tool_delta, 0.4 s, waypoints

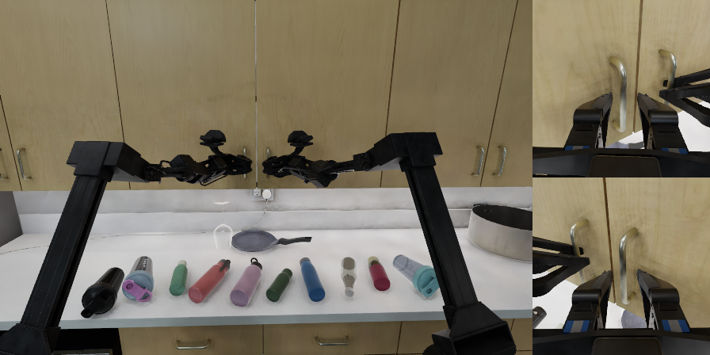R 8 200 953, -56 2 83, 83 0 56, 30. L -72 191 948, 50 -1 87, 87 0 -50, 31. Camera 627, 0 25 97, 100 0 0

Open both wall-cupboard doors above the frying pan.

R498498504499500501499 L491499502500498499499
